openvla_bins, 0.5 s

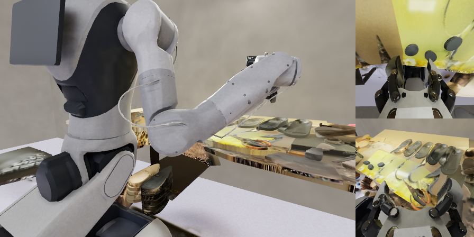R 293 -86 714, 17 13 98, 98 7 -18, 126. L -68 -29 1065, 12 94 31, 87 5 -49, 63. Camera 235, -1 -98 -17

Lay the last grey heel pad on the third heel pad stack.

128 128 128 128 128 128 255 144 99 107 149 199 126 128
